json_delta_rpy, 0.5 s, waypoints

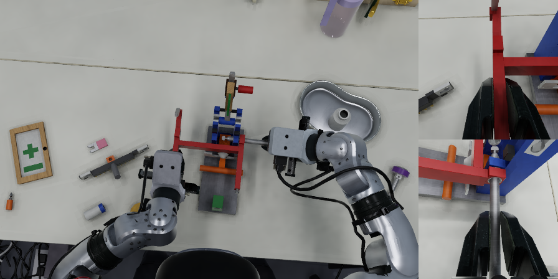R 321 -97 82, 23 71 -66, 96 -7 26, 10. L 295 79 68, 88 -5 -48, -6 -100 -2, 10. Camera 68 2 925, 29 1 -96, 5 -100 0

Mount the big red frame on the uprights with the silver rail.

{"right": {"position": {"x": 0.3, "y": 7.1, "z": -1.4}, "rotation": {"roll": -0.4, "pitch": 0.2, "yaw": -0.3}, "grip": 0.08}, "left": {"position": {"x": 0.0, "y": 0.0, "z": 0.2}, "grip": 0.00}}
